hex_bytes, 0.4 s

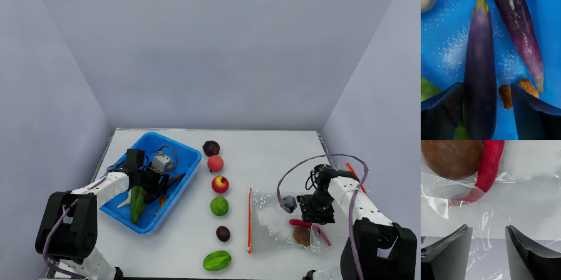R 384 780 316, 0 100 -2, 1 2 100, 40. L -219 812 456, 45 78 43, 75 -7 -66, 59. Camera 864, -1 75 66, 100 1 0

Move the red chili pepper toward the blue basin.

7FD7EA80580E8027FF9037F08087D97F37E17F5591
